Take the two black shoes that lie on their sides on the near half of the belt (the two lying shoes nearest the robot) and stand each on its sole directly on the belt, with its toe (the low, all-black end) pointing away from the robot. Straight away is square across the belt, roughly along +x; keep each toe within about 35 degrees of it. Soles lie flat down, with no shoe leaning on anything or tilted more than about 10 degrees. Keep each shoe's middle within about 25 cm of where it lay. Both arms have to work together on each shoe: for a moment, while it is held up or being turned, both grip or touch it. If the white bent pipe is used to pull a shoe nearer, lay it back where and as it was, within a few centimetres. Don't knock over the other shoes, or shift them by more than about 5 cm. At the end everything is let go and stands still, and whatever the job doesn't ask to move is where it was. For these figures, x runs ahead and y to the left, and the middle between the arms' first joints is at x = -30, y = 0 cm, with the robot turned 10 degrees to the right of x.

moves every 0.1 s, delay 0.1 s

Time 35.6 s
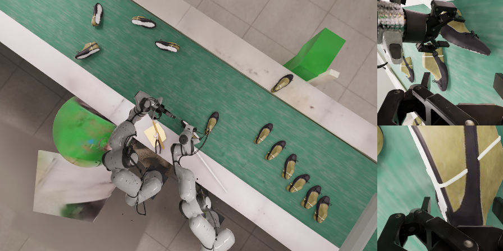C586 R507871263512597522409519463089e514764139 L473833290573556460458582539089e405731218

R503507509502501500500
R506508509
R510507510504500497500
R513506511505500496500
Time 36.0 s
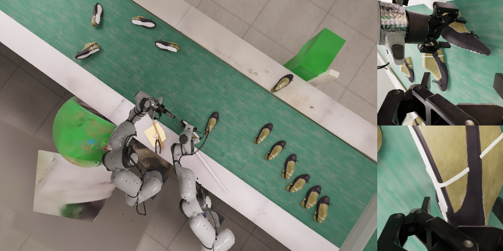C586 R507872264512597523409520463089e515766139 L473833290573556460458582539089e405731218

R516504511506500493500
R518502510506500492500
R516500508506500492500
R515499506506500492500
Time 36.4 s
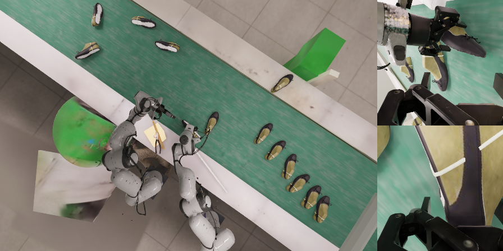C586 R510872266515595528411525463089e514767139 L473833290573556460458582539089e405731218

R514498505506501491500
R513498504506501491500
R513498504506501492500
R513498504505501492500
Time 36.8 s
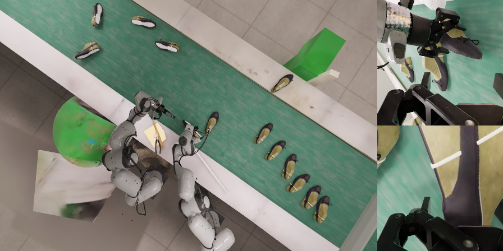C586 R512872267519593532413531463089e512767138 L473834290573556460458582539089e405731218

R513499503504501494500
R512499503503502495500
R511500502503502496500
R510499502502502496500
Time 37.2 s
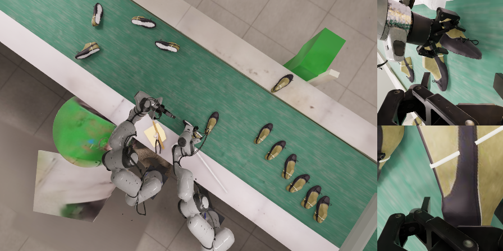C586 R513871267522592533413534463089e511768138 L473834290573556460458582539089e405731218

R509499502502502496500
R509499502502502496500
R507500502502501497500
R504500501
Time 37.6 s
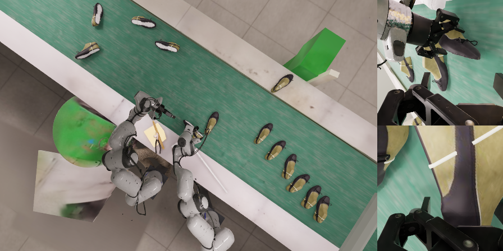C586 R514871268524591534414537465089e511768137 L473834290573556460458582539089e405731218

R502501501
hold
hold
hold
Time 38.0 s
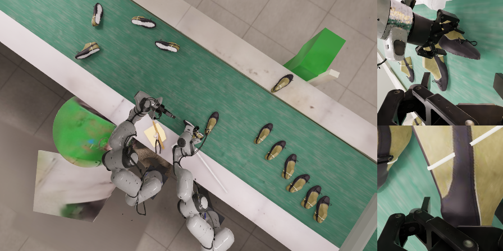C586 R515871268525590535414538465089e510768137 L473834290573556460458582539089e405731218

hold
R497499499500497505500
R495499498500494509500
R493498496499493511500
R491496494498492513500
R490493493498494512500
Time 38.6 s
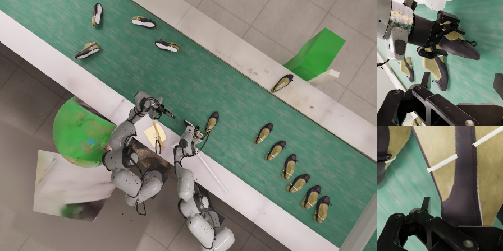C586 R515873269520590538414535462089e512767138 L473834290573556460458582539089e405731218

R490492492498495510500
R490492493498496508500
R489493493498497506500
R489493494498498506460
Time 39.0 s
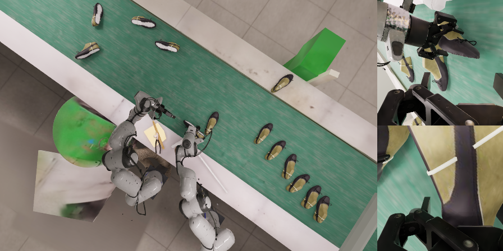C586 R515872268515591539414531460089e514764139 L473834290573556460458582539089e405731218

R489493494498498505460
R491493495498498504460
R496493496498498503460
R499493498499499501460
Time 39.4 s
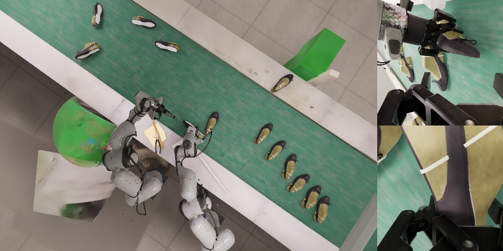C586 R513872267511592537413527458073e514762138 L473834290573556460458582539089e405731218

R499492499499500501460
R499485500500500501460
R498478501
R501467503499503501490
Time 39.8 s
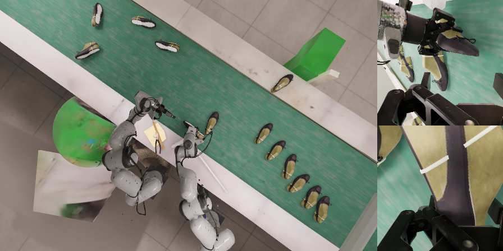C586 R513871266510593537413526458073e515760138 L473834290573556460458582539089e405731218

R504458504498507502490
R510458505496514504490
R516461506495521506490
R519466508495524507490
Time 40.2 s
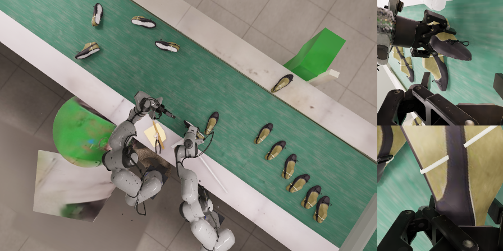C586 R515863266510594533409521466073e516756138 L473834290573556460458582539089e405731218

R518471511495526508490
R516474513495527508490
R514476514496527508490
R511477516497527509490
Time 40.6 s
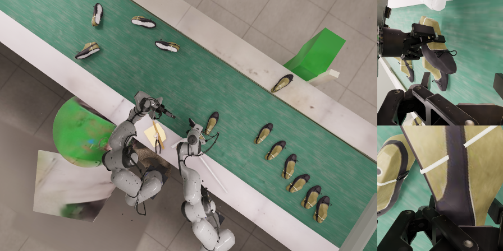C586 R521858266508597524401511489073e520754139 L473834290573556460458582539089e405731218

R509479517497526509490
R507483517498526509490
R506486518498526510490
R504489519499526510490 L501503498
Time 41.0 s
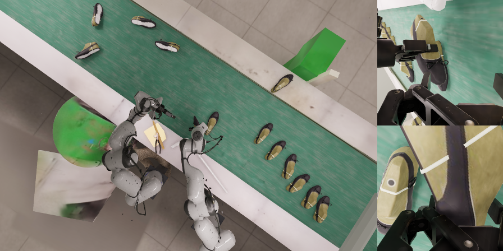C586 R525853268502598520401499514073e524755141 L473834290573556460458582539089e405732218

R502492519499526511490 L503505497
R498494520500526511490 L506509494
R496495520501525512490 L509513492500501500500
R492497520501525513490 L510515490
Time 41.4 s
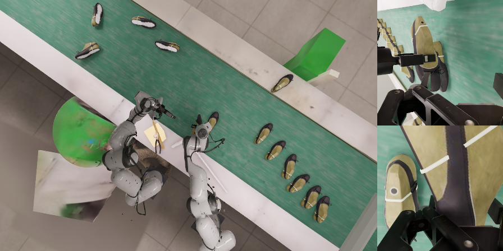C586 R526852271495598520409488539073e528757143 L474835289573555459459583538089e405732218

R490498521502525513490 L510517489501501500500
R487500522504524514490 L510517488
R485501524506524514490 L509516487502502500500
R481504526508523515490 L509516487503502499500
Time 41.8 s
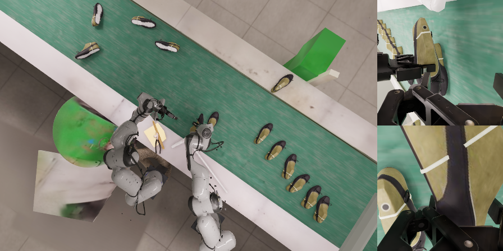C586 R524853274486596524423474558073e530759144 L478839287572555458459583537089e406734220

R478506526508523515490 L509516487503502499500
R474508524509520516490 L508515488503502499500
R472507522509517515490 L507514488503502499500
R474506520508514513490 L506512490503502499500
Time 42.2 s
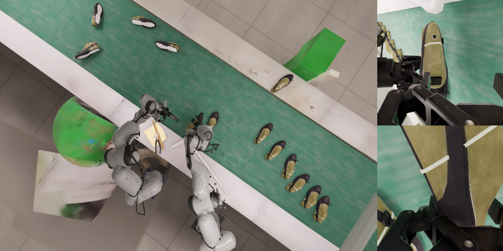C586 R518857280477590536440458568073e530762145 L481843284572554457460583538089e407734220

R478503517507511510490 L505509491503501499500
R481499516506508508490 L504508492503501499500
R484497515505506507490 L503506493503501499500
R486496514505505506490 L503505494503501500500
